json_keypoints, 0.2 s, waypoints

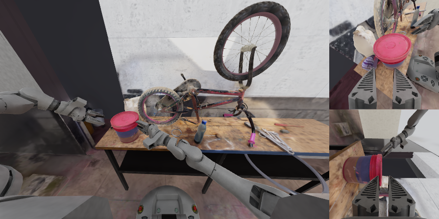R 392 208 212, 60 80 1, -1 -1 100, 34. L 448 493 211, 44 -52 -73, -87 -45 -21, 67. Base. Camera -112 25 627, 86 0 -51, 0 -100 0
{"right": {"points": [320.4, 111.3, 210.3, 392.3, 207.8, 184.9, 392.0, 207.2, 238.4]}, "left": {"points": [395.0, 555.4, 298.8, 410.3, 473.4, 202.1, 486.2, 512.6, 220.3]}, "base": [0.0, 0.0, 0.000]}

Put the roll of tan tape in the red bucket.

{"done": true}
